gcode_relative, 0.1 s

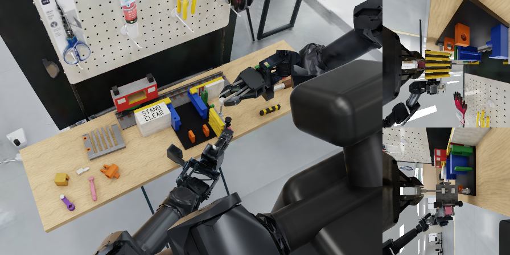R 463 -57 274, -1 96 -27, -100 -1 -1, 19. L 389 -32 183, 51 -86 0, 0 0 100, 20. Camera -75 335 1080, 50 -26 -83, -45 -89 0

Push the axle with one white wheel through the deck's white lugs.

T1 G91 G1 X0.0 Y0.0 Z-2.6 A0.0 B0.0 C0.0 S0.0
T2 G91 G1 X0.0 Y0.0 Z0.0 A0.0 B0.0 C0.0 S0.0
